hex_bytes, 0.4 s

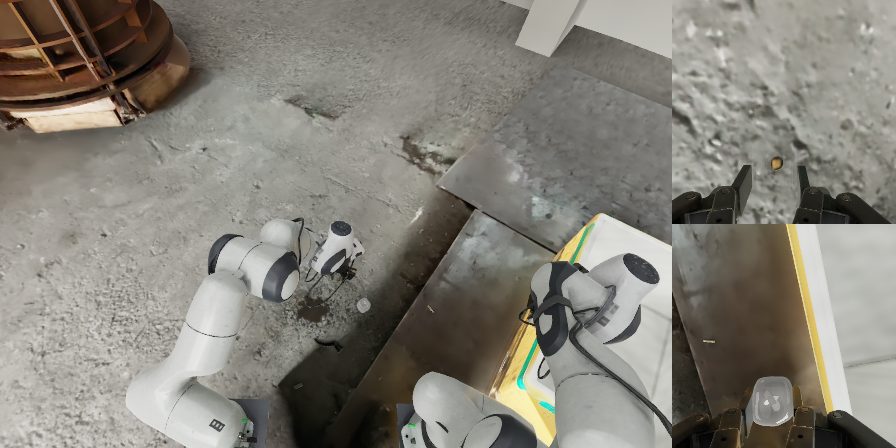R 562 950 345, -5 100 6, 66 8 -75, 34. L 36 1329 653, 1 100 -2, 96 -2 -28, 41. Camera 1353, 2 82 57, 100 -2 0

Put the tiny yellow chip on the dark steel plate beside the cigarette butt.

9209C98037F27F98C9FFE7FC7FC80D800800800863
